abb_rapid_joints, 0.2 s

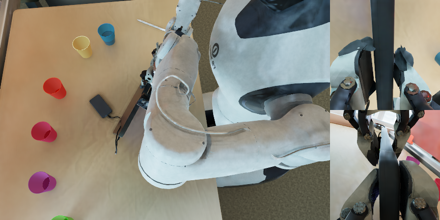R joints -64 -16 13 -114 -67 13 -53, 276 -109 244, 43 86 26, 78 -50 38, 17. L joints -27 -83 20 -117 -160 3 68, 320 -40 236, 42 -7 -91, 79 -46 40, 17. Camera 291 335 993, -3 -35 -94, -100 10 0
T_ROB_R: MoveAbsJ [-63.6,-15.5,13.1,-113.9,-67.2,12.7,-52.5], vmax, fine, tool0;
T_ROB_R: g_MoveTo 16.8;
T_ROB_L: MoveAbsJ [-26.9,-83.1,20.3,-116.7,-160.0,3.3,68.2], vmax, fine, tool0;
T_ROB_L: g_MoveTo 16.7;

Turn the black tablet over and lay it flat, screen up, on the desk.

T_ROB_R: MoveAbsJ [-63.6,-15.5,13.1,-113.8,-67.2,12.7,-52.5], vmax, fine, tool0;
T_ROB_R: g_MoveTo 29.0;
T_ROB_L: g_MoveTo 0.0;
